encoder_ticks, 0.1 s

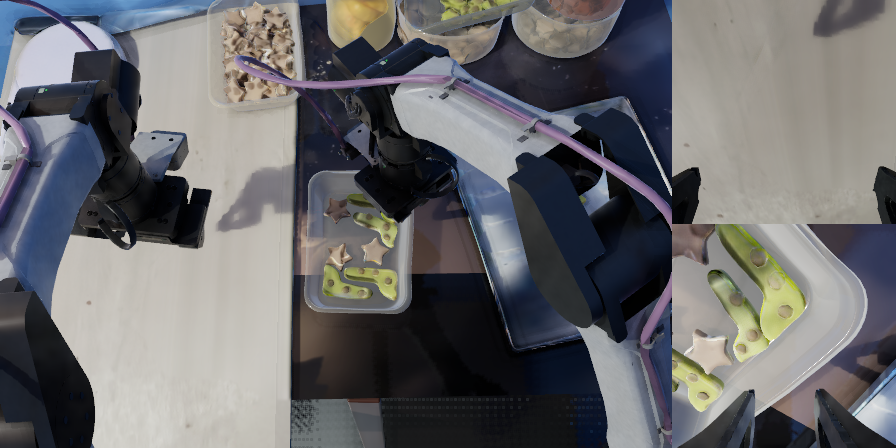R joints 26 126 97 -65 0 -4, 360 -72 66, -6 -2 -100, 51 -86 -1, 30. L joints -5 108 86 -69 0 11, 346 218 134, -1 0 -100, -29 -96 0, 89. Camera -1 8 860, 41 1 -91, -14 -99 -8
2348,3477,3153,1307,2046,1999,30,1989,3274,3029,1261,2048,2179,89

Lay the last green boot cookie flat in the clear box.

2301,3410,3108,1325,2047,2122,31,1989,3274,3029,1261,2048,2179,90
